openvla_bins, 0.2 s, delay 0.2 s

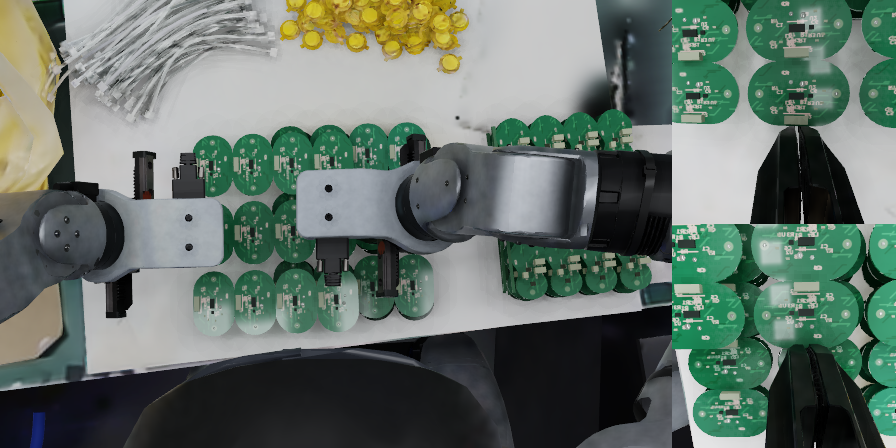R 21 6 690, -40 15 91, -1 -99 16, 0. L -122 11 691, 40 1 92, 3 100 -3, 0. Camera 726, 0 -15 -99

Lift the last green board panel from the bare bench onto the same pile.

135 127 128 128 128 128 0 135 126 128 128 129 129 0
